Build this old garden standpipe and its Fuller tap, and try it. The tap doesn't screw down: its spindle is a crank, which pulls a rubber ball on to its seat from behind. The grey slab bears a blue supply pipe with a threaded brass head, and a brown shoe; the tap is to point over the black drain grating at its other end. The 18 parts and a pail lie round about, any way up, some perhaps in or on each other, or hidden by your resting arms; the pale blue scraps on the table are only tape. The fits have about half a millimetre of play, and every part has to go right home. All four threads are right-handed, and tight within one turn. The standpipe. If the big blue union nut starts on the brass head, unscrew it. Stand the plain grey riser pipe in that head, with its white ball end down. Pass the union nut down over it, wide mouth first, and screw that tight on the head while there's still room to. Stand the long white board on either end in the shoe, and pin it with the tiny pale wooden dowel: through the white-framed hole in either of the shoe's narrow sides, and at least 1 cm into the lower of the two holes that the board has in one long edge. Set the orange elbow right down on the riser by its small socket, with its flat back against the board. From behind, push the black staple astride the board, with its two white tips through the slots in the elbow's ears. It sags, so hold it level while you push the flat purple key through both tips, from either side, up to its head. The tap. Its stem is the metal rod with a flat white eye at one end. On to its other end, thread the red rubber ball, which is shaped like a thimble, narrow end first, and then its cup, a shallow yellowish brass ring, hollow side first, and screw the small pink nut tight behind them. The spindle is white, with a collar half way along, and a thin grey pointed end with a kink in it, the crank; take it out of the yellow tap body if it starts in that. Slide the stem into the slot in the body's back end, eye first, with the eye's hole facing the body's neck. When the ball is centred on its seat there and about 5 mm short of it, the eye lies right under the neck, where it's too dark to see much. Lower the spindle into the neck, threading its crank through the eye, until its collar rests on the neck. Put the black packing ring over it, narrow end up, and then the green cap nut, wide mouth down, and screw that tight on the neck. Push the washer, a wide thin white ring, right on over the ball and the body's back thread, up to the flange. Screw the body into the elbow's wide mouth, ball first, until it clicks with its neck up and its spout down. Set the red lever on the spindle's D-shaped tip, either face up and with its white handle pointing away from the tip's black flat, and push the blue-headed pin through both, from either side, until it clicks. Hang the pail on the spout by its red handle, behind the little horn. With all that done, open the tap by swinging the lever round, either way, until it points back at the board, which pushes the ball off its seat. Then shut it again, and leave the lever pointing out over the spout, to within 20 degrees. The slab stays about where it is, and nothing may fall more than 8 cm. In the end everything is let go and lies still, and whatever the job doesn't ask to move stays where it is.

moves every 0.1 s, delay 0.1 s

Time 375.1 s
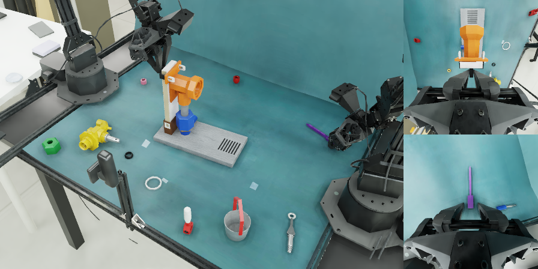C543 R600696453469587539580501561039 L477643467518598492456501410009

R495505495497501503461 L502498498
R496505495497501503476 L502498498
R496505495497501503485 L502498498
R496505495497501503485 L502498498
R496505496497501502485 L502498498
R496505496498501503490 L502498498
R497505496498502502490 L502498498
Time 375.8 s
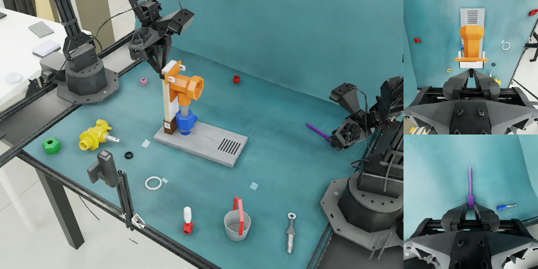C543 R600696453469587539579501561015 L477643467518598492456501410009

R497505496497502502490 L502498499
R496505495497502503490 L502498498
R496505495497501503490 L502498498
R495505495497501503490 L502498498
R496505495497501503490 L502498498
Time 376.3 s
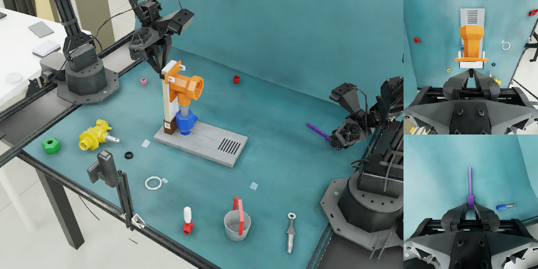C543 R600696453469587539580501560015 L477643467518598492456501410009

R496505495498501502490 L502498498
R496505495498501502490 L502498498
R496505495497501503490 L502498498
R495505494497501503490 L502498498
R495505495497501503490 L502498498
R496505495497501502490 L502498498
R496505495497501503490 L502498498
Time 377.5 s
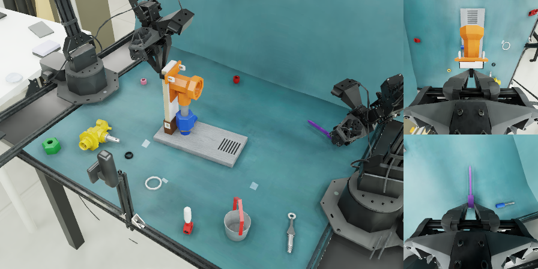C543 R599691452468586539581504558015 L477643467518598492456501410009

R469468501497505515490 L502498498
R470472502498504513490 L502498498
R474479501498503511490 L502498498
R476482501498503510490 L502498498
R476482501497504510490 L502498498
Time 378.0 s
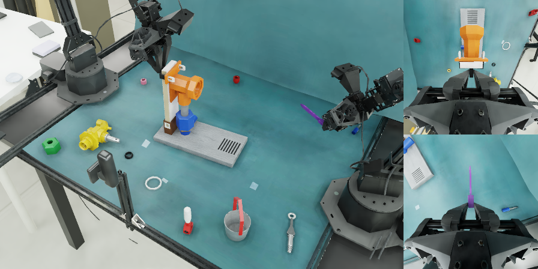C543 R589679453458581541584517552015 L477643467518598492456501410009

R476480503498504510490 L502498498
R476480503498503510490 L502498498
R477482503498503510490 L502498498
R478483503498503510490 L502498498
R478483503498504510490 L502498498
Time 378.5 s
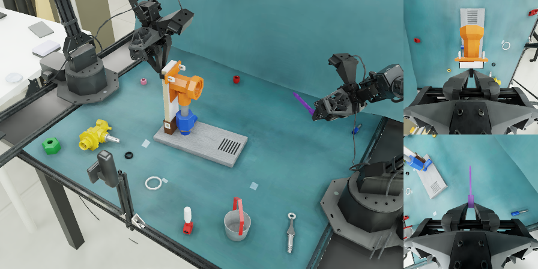C543 R581670454451576542584528547015 L477643467518598492456501410009

R477482503498504510490 L502498498
R476481503498504510490 L502498499
R476480503498504510490 L502498498
R476480504498504510490 L502498498
R477480504498504510490 L502498498
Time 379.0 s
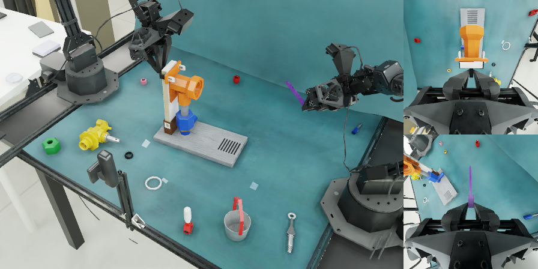C543 R572661454445570545583540540015 L477643467518598492456501410009

R468471505498505514490 L502498498
R460463506498507517490 L502498499
R450458504498508520490 L502498498
R445458501498509521490 L502498498
R448466499498508518490 L502498498
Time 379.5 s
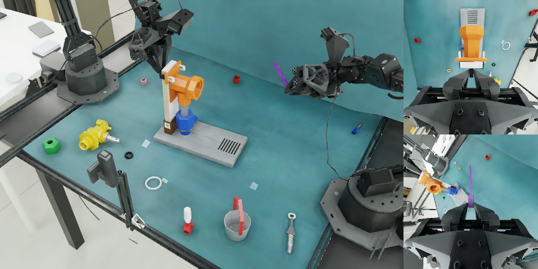C543 R556646456436557551575559529015 L477643467518598492456501410009

R453475496498506515490 L502498498
R466484498498505511490 L502498498
R473491498499504508490 L502498498
R476494498499503507490 L502498498
R468496494498504509490 L502498499
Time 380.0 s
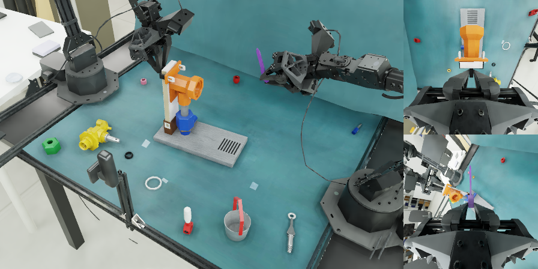C543 R542638454431545556566571523015 L477643467518598492456501410009

R461497491497505511490 L502498498
R468499492498504508490 L502498498
R468502490498504508490 L502498498
R466503490498506510490 L502498498
R461504486498505511490 L502498498
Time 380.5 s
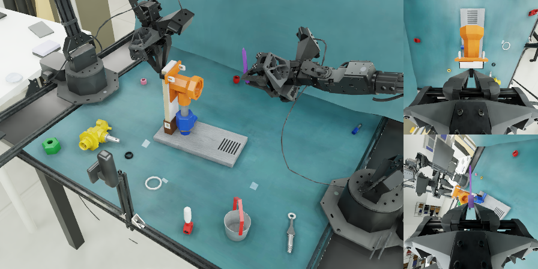C543 R528637450430536561555582515015 L477643467518598492456501410009

R463505486500504509490 L502498498
R468505488500504507490 L502498498
R470505489500504507490 L502498498
R471505489499505507490 L502498498
R472505490499504507490 L502498498
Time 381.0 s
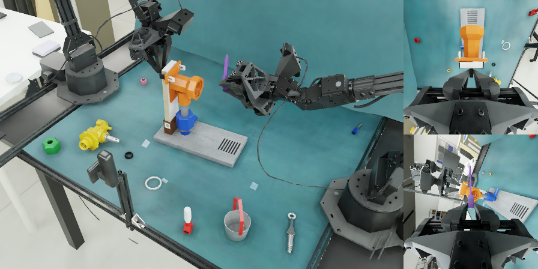C543 R516637445430527565545588512015 L477643467518598492456501410009

R473505489499504506490 L502498498
R475506490500504505490 L502498498
R475505489500504506490 L502498498
R474505489499504507490 L502498498
R472506488499504507490 L502498498
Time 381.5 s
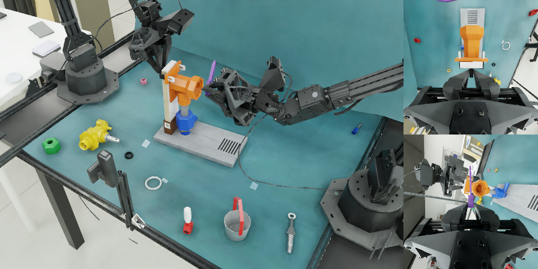C543 R505638440432519570534594507015 L477643467518598492456501410009

R472507488500504506490 L502498498
R472506487500504506490 L502498498
R474506488500504506490 L502498498
R476505489499503506490 L502498499
R476505489500503506490 L502498498
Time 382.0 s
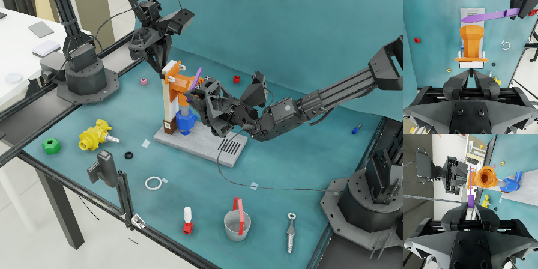C543 R494639436434512574523597505015 L477643467518598492456501410009

R475505488500504506490 L502498498
R474506486500504507490 L502498498
R472505485499504507490 L502498498
R473506486499504507490 L502498498
R475506487500504507490 L502498498
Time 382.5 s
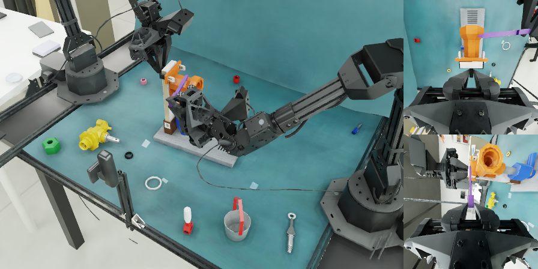C543 R484640432438506578513599503015 L477643467518598492456501410009

R473505486500504508490 L502498498
R472505486500504508490 L502498498
R474505486499504507490 L502498498
R480504489500504505490 L502498498
R483503493500503505490 L502498498
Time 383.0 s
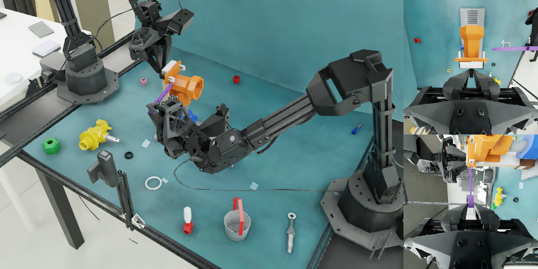C543 R473642427443499582500600501015 L477643467518598492456501410009

R486503496500502504490 L502498498
R489503498500502503490 L502498498
R495502501 L502498498
R499501503 L502498498
R501500505 L502498498
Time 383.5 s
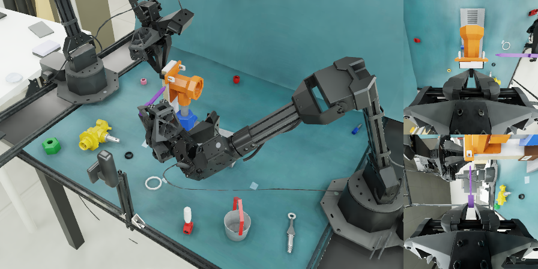C543 R469642427445497584496600501015 L477643467518598492456501410009

R502501507 L502498498
R503501508 L502498498
R504501507 L502498498
R503502503 L502498498
R503501501 L502498498
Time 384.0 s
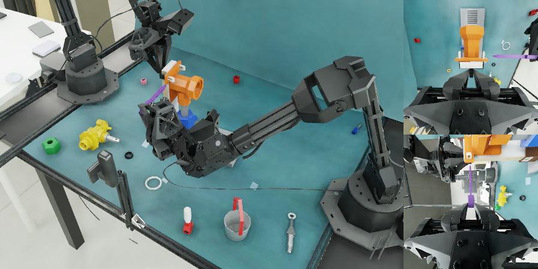C543 R469642429445496584495600501015 L477643467518598492456501410009

R502500501 L502498498
R503501501 L502498498
R503501501 L502498498
R503501501 L502498499
R502500501 L502498499
R502500501 L502498499
R502499501 L502498498
R502499501 L502498498
R502499501 L502498498
R502499501 L502498499
R503499504499500498490 L502498499
R504498507498499497490 L502498498
R505497508497499496490 L502498498
R504497507498500497490 L502498499
R504498506 L502498499
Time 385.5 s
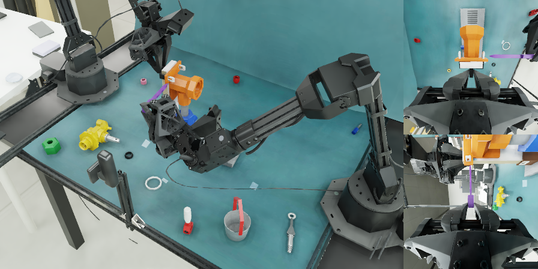C543 R470642431444501583499600498015 L477643467518598492456501410009

R504498506 L502498498
R504499506 L502498499
R502498504 L502498498
R501497502 L502498498
R500498500 L502498499
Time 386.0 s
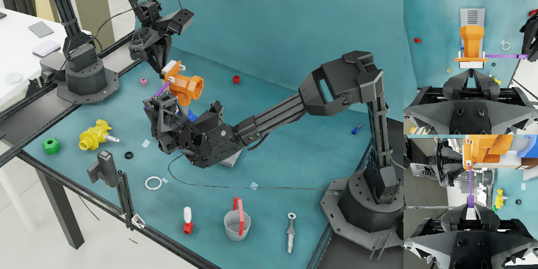C543 R471643433445502583500600498015 L477643467518598492456501410009

R500498500 L502498499
R501497500 L502498498
R501497500 L502498499
R501497500 L502498499
L502498498
L502498498
L502498498
L502498499
L502498499
L502498499
R500501500500500499490 L502498499
R499500500499500498490 L502498499
L502498498
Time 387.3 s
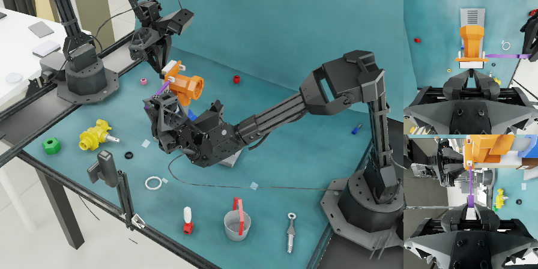C543 R472642433444502583501600498015 L477643467518598492456501410009

L502498499
R501498503 L502498499
R502498505 L502498498
R503497507 L502498499
R504499509 L502498499
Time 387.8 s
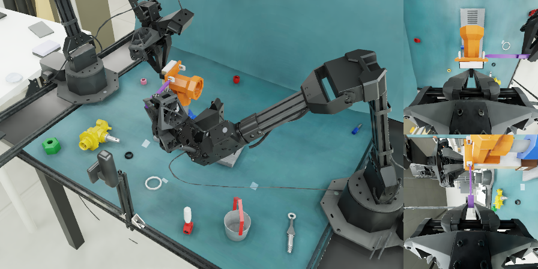C543 R472642434444503583502600497015 L477643467518598492456501410009

R503501505 L502498498
R502501503 L502498498
L502498499
L502498499
L502498498
L502498498
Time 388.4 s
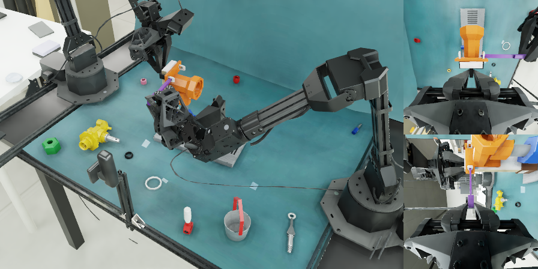C543 R473641435445503583502600497015 L477643467518598492456501410009

L502498499
L502498499
L502498499
L502498499
L502498498
L502498499
L502498499
R500501499 L502498499
R501502499 L502498499
R501502499 L502498499
L502498499
R503502505 L502498499
R505501510 L502498499
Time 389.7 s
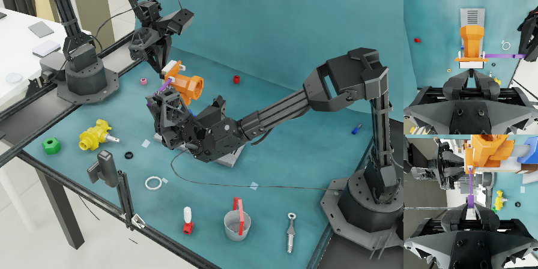C543 R473642435444503583502600498015 L477643467519598492456502410009

R507501515 L502498499
R509501518 L502498499
R509501519 L502498499
R508501518 L502498499
R507501514 L502498499
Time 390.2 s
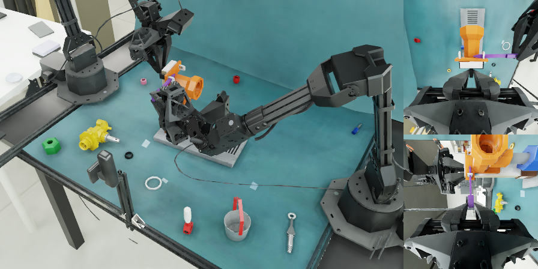C543 R476642441444503583501600497015 L477643467519598492456502410009

R504500509 L502498499
R504501509 L502498499
R505500511 L502498499
R505501511 L502498499
R505501511 L502498499
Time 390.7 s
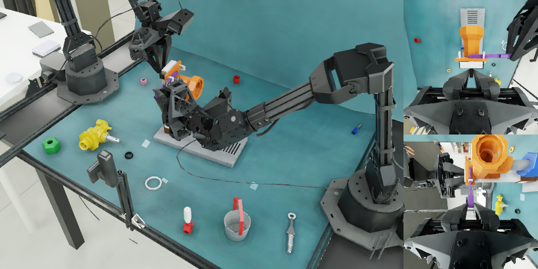C543 R477642443444503583501600497015 L477643467519598492456502410009

R504501508 L502498499
R503501505 L502498499
R502501504 L502498499
R502501504 L502498499
R502501504 L502498499
R502501504 L502498499
R502501504 L502498499
R502501504 L502498498
R502501504 L502498499
R502501503 L502498499
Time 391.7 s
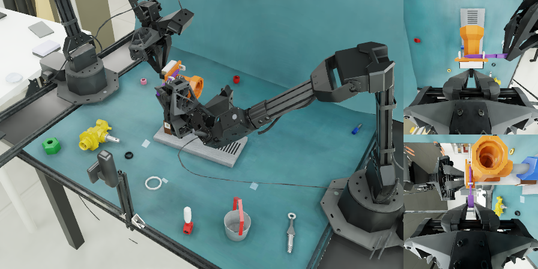C543 R478642445444503583501600497015 L477643467519598492456502410009

R501501502 L502498499
L502498499
L502498499
L502498499
L502498499
L502498499
L502498499
L502498499
L502498499
R500500501500501500490 L502498499
R499500501500502499490 L502498499
L502498499
L502498499
R500499503 L502498499
R501499506 L502498498
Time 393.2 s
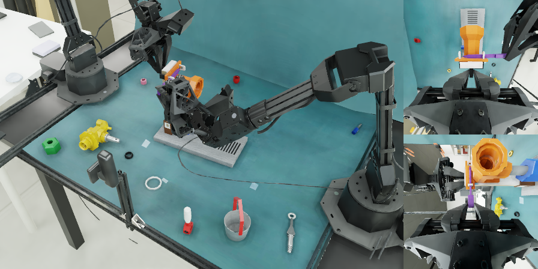C543 R478642445445504584502600497015 L477643467519598493456502410009

R502500507 L502498499
R503500508 L502498498
R504500509 L502498498
R503500506 L502498499
R501499502 L502498498
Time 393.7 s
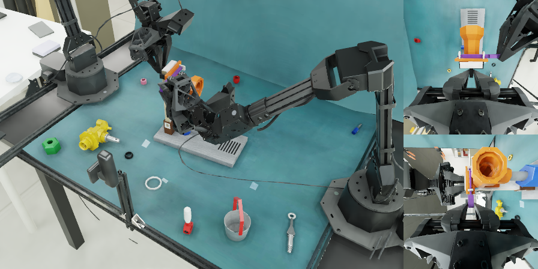C543 R480642449447504585502600497015 L477643467519598493456502410009

L501498498
L502498498
L502498498
R499499498 L502498498
R499500498 L502498498
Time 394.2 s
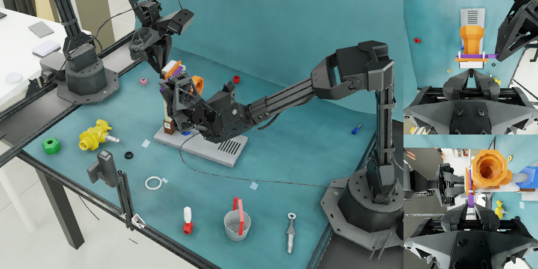C543 R480642450447504585502600497015 L477643467519598493456502410009

R499500498 L502498498
R499499498 L502498498
R499499497 L501498498
R499500497 L501498499
R498499496 L501498498
R498500496 L502498498
R498500496 L502498498
R498499497 L501498498
R499499496 L501498498
R500500496 L502498498
R500500496 L502498498
R500500496 L502498498
R500499497 L502498499
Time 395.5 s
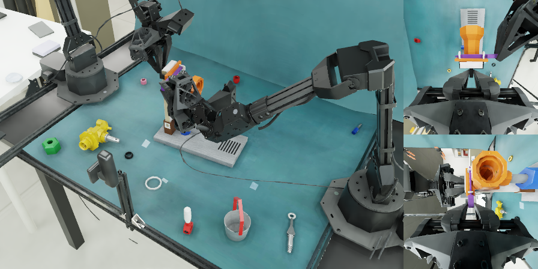C543 R480642450446504584502600497015 L477643467519598493456502410009

R501499500 L502498499
R502499502 L502498498
R503500504 L501498498
R504500506 L502498498
R505499508 L501498498
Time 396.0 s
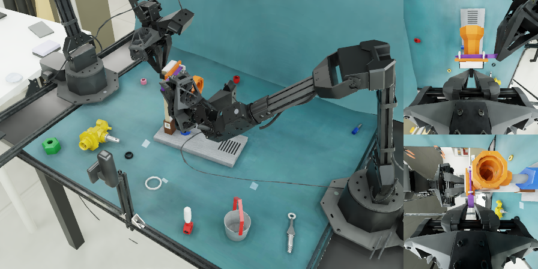C543 R480642450445504584502600497015 L477643467519598493456502410009

R505499508 L501498498
R505499507 L501498498
R505499507 L501498498
R505499507 L501498498
R505500507 L501498498
R505500507 L501498498
R505500507 L501498498
R505500507 L501498498
R505500507 L501498498
R504499507 L502498498
R504499507 L501498498
R504499506 L501498498
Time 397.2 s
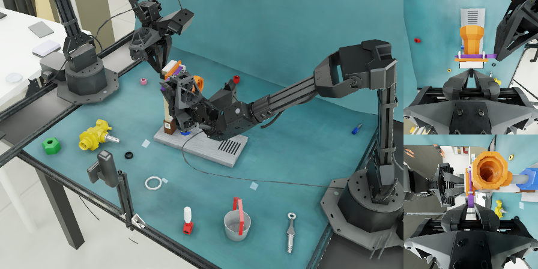C543 R481642451444504583502600497015 L477643467519598493456502410009

R503499503 L501498498
R502499502 L501498498
R502498502 L501498498
R502499502 L501498498
R502500502 L501498498
R502499502 L501498498
R502500502 L501498498
R502500502 L501498498
R502500502 L501498498
R502500502 L501498498
R502500502 L501498498
R502500501 L501498498
R501499501 L501498498
R501499501500501500516 L501498498499500498517
R501499501500501500516 L501498498499500498517
R501500501500500500513 L500498498499500499512
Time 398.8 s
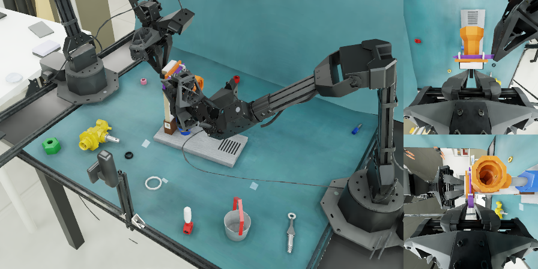C543 R483642455448505585502600496028 L478643467521598492456502410023

R494497490501497500500 L498499500
R489496483501495500500 L497499500
R488495482501495501500 L497499500
R488496482501494500500 L497500501
R488496482501494500500 L496500501
R488496482501494500500 L496500501
R487496482501495500500 L496500501
R487496482501495500500 L496500501
R487496482502494500500 L496500501
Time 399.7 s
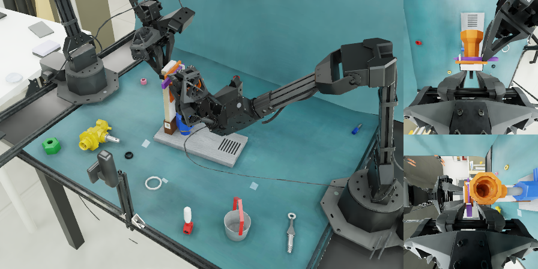C543 R485643457450505587502600495030 L478643467521597491456502410024

R486495482502494500500 L497500500
R487495482502494500500 L497500500
R487496482501494500500
R487496482501495500500
R487495482501495500500
R487496482502494500500
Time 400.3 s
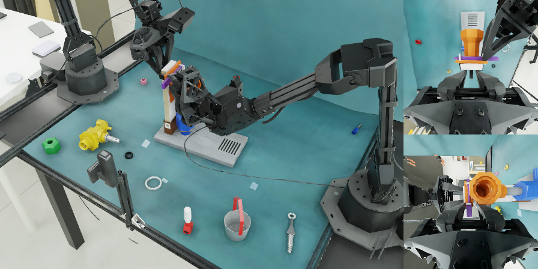C543 R485643457451506587502600495030 L478643467520598492456501410024

R487495482502494500500
R487495482502494500500
R487495482501495500500
R487495482501495500500
R487496482502494500500
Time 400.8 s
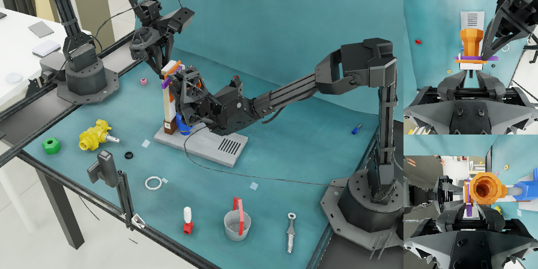C543 R485643457451506587502600495030 L477643467520598492456501410024

R486495482502494500500
R487495482502494500500
R487496482501495500500
R487495482502495501500
R487496482502494500500
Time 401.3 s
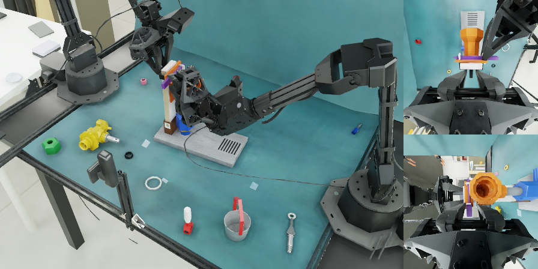C543 R485643457450505587502600495030 L477643467520598492456501410024

R486495482502494500500
R487496482501494500500
R487496482501494500500
R487496482501494500500
R489495474501495500500
R492494465501495500500
R493494457502494500500
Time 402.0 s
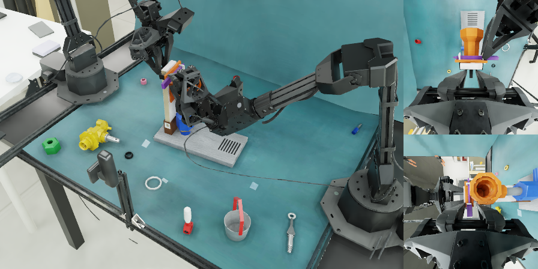C543 R486642455451505587502600495030 L477643467520598492456501410024

R493494455502493500500
R492496464502494500500
R492496467501494499500
R492496469501495499500
R492496469501495500500
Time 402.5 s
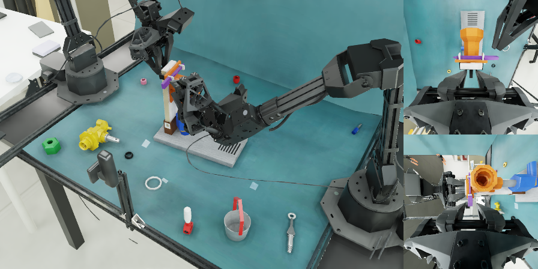C543 R488641447450505587501600495030 L477643467520598492456501410024

R491497469502494500500
R491497474502494499500
R491496475502494499500
R491496474501494499500
R491498472501494499500
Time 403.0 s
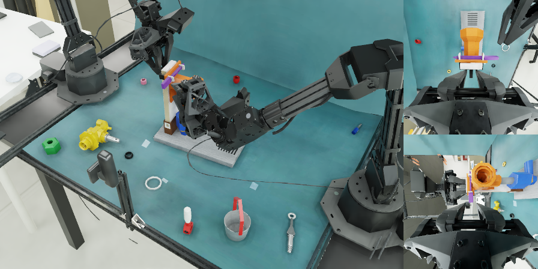C543 R488641444451505587501600495030 L477643467520598492456501410024

R490498472502494500500
R490497475502494500500
R490497478502494499500
R490498481501494499500
R489498481501494499500
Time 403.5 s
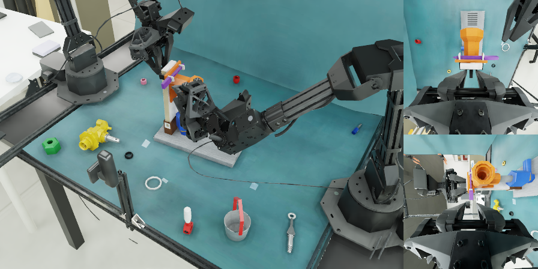C543 R489640441450504587501600496030 L477643467520598492456501410024

R489499481501494499500
R488499481501494499500
R488499481501494499500
R488499480501494499500
R488499481502494500500
R488498480502494500500
R488498480502494500500
R488499480501494499500
